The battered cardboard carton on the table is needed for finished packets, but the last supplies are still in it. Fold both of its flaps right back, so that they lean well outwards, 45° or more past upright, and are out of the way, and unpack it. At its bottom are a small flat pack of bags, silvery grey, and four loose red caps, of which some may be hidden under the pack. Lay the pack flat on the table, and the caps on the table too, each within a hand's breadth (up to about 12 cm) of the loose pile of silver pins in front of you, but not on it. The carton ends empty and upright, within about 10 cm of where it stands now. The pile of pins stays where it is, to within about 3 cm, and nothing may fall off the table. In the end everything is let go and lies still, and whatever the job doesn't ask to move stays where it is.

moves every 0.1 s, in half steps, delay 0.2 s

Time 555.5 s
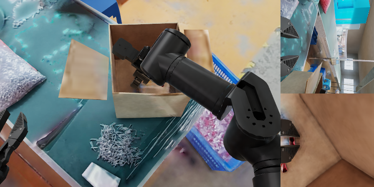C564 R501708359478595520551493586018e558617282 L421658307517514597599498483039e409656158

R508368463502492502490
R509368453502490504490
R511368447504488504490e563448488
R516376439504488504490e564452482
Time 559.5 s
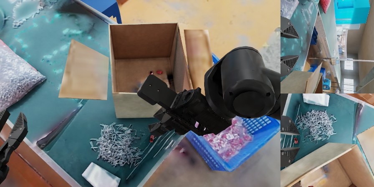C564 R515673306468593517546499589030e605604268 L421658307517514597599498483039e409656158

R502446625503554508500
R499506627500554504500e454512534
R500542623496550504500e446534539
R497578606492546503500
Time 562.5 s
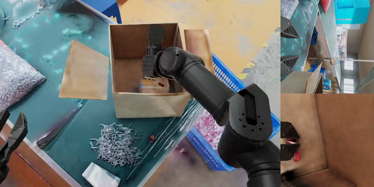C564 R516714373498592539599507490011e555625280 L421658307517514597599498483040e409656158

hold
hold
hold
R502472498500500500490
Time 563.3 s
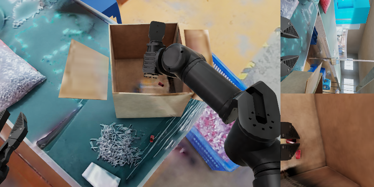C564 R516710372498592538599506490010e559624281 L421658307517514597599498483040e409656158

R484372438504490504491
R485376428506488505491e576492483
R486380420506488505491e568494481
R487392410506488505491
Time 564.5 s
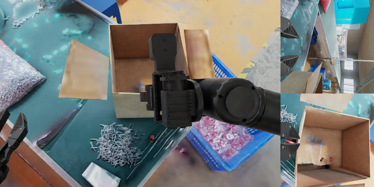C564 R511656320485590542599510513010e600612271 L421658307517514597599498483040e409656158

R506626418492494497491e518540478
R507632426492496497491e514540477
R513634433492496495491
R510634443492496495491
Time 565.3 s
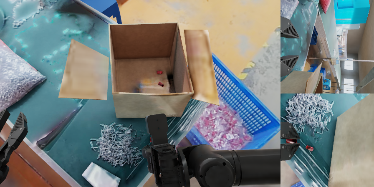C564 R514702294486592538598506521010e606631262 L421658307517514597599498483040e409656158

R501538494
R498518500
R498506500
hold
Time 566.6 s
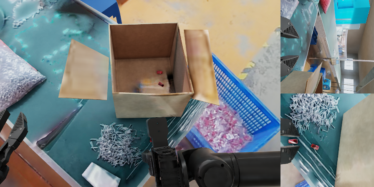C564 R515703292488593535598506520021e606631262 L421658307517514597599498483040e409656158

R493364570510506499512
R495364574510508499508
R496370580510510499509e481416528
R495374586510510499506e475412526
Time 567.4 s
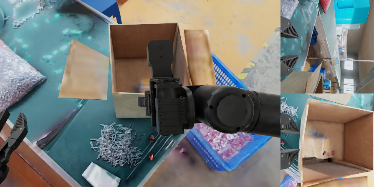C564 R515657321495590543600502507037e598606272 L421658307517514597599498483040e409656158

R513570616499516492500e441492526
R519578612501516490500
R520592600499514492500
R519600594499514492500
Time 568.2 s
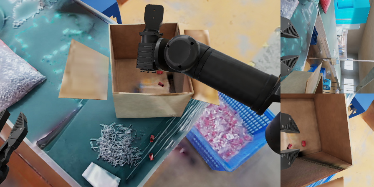C564 R520683365512589544599494487037e572609282 L421658307517514597599498483040e409656158

R521574526
R515558512
R506530505e482524496
R502512500e490516497
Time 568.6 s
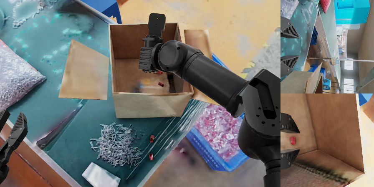C564 R524699374515589544598492483037e562616282 L421658307517514597599498483040e409656158

R496502498
hold
hold
hold
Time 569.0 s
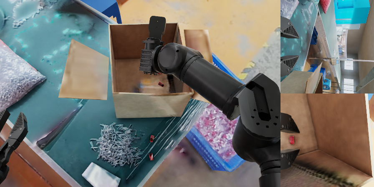C564 R525702374515589544598492483037e560619282 L421658307517514597599498483040e409656158

R502518502496500504500
R503536506493498507500
R506544505495500508500
R508546501
R504538498
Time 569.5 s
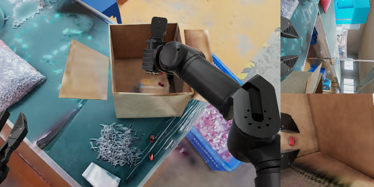C564 R524706375512590542598494484037e558620282 L421658307517514597599498483040e409656158

R500530498
R500516500500500502472
R500508500500500502472
R502502502500500500478
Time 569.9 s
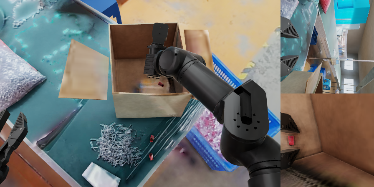C564 R525713375511591541599496483035e555623281 L421658307517514597599498483040e409656158

R504500502500500500491
R500500500500500500492
R500500500500500500492
hold
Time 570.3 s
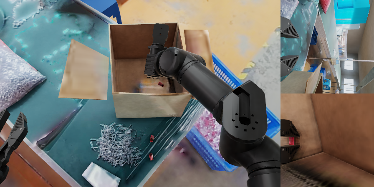C564 R525714375511591541599496483018e555624281 L421658307517514597599498483040e409656158

hold
R500472500
R498444498
R487408487502496500490
R479390472502492502490
R471380451502488504490
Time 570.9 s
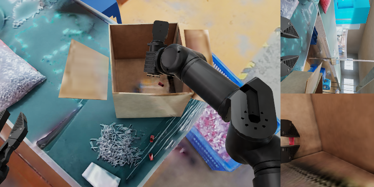C564 R525707373512591540599495484018e560621281 L421658307517514597599498483040e409656158

R472376439502488504490
R471382425502486504490e576480487
R474386421502486504490e566484484
R475396413501486506490
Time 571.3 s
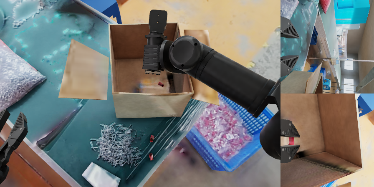C564 R521685362508591540599495491018e575612281 L421658307517514597599498483040e409656158

R477396409504488504490
R480402403506488505490
R480410396506486505490
R483442384504484502490e546462479
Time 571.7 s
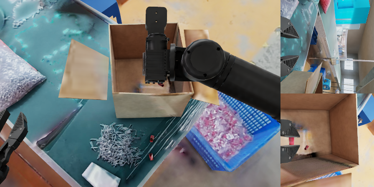C564 R516665344502591541600498499018e587608278 L421658307517514597599498483040e409656158

R482470378502484502490e542466478
R490538397500488498490
R494590419498490496490
R499632450497494494490
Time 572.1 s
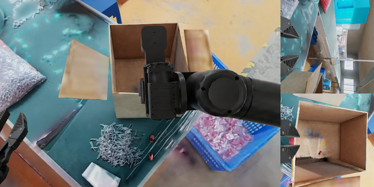C564 R512655323496590543600500508018e595603274 L421658307517514597599498483040e409656158

R500640476496496496490e496544500
R503646492496498496490e492544501
R506644505
R505638509498500496490
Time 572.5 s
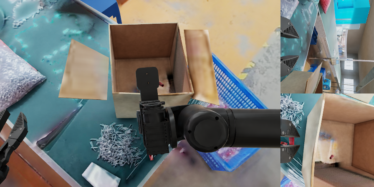C564 R511679314497590544599497513018e596613273 L421658307517514597599498483040e409656158

R505632507
R504604502
R504582496
R500550498
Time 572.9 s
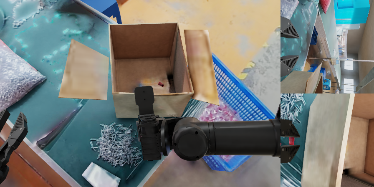C564 R512705316498590544599495513018e593623273 L421658307517514597599498483040e409656158

R500536496
R500516500
R500506500
hold
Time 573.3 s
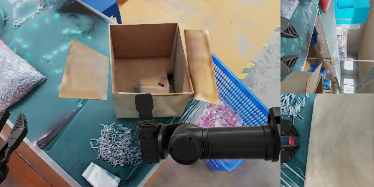C564 R512714316499590543599495513018e591627273 L421658307517514597599498483040e409656158

hold
R498500500502500500514
R498498500502500500513
R500472496500500500511
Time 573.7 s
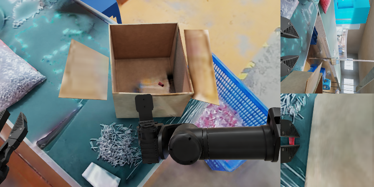C564 R512714316499590543599495513018e591627273 L421658307517514597599498483040e409656158

R501446494498500500505
R501404494498502502500
R501382488496504502500
R499362492496506504505
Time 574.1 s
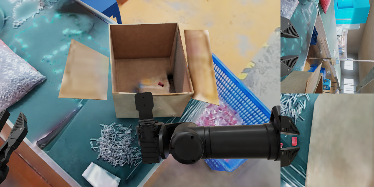C564 R513708315499591542599495513029e592624273 L421658307517514597599498483040e409656158

R498356496496508504505
R499350506495510506507
R501352510495512506505
R506358539497518506500e496416504
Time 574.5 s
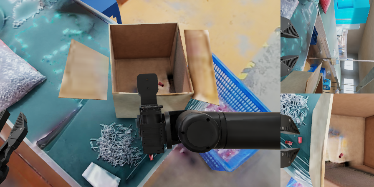C564 R513682311500593536600497507033e595613274 L421658307517514597599498483040e409656158

R508368563500524504500e483414504
R514420602500530500500
R518472624496534498500
R524540619492534495500
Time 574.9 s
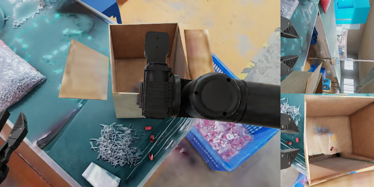C564 R514659317501595533600500496037e594600274 L421658307517514597599498483040e409656158

R524576605493532493500
R523606587491530493500e433528523
R524614579493528493500e430536519
R529620569495526493500
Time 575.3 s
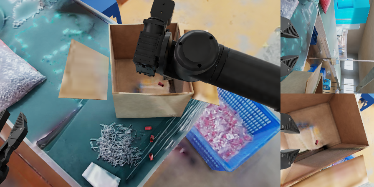C564 R518665343511595527596497471037e581601280 L421658307517514597599498483040e409656158

R528626559494524495500
R528618543494518495500
R525606531496514496500
R519580516498510498500
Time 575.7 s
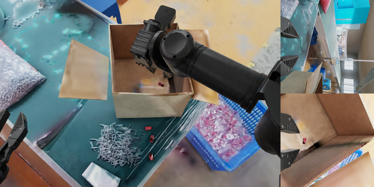C564 R523688357518596522589493455037e567610282 L421658307517514597599498483040e409656158

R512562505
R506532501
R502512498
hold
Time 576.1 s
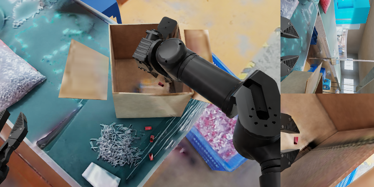C564 R526702360520596520586492450037e560617282 L421658307517514597599498483040e409656158

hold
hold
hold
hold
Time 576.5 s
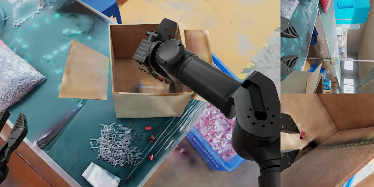C564 R526703360521596519586492450037e559618282 L421658307517514597599498483040e409656158

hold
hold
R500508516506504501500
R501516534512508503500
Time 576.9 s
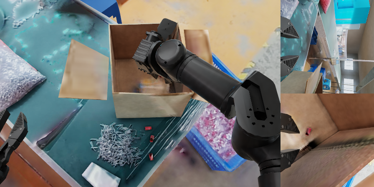C564 R526703360521596519586492450037e559618282 L421658307517514597599498483040e409656158

R502524544516510504500
R503524549518512502500
R503534534514508501500
R500542520508506501500
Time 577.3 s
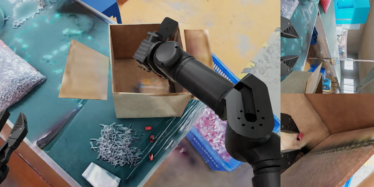C564 R526706368520594527584498445037e555620282 L421658307517514597599498483040e409656158

R503538506
R500530498502500500500e493524493
R502518498502500500473e506516497
R501512494498502502473
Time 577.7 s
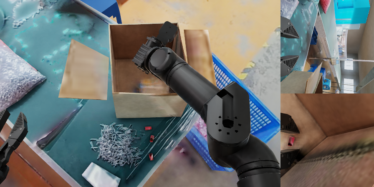C564 R526712372520592533582502443037e548624280 L421658307517514597599498483040e409656158

R500504498500502500478
R498502498500500500491
R500502498500500500491
R504500498500500500491
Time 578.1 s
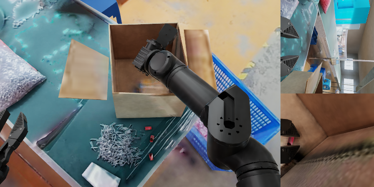C564 R526714372520592533582503443020e548626279 L421658307517514597599498483040e409656158

R504500498
R504500498
R504500498
R504500498
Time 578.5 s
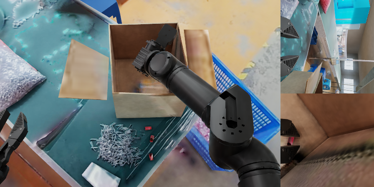C564 R525714372520592533582503443020e549626280 L421658307517514597599498483040e409656158

hold
hold
hold
hold
hold
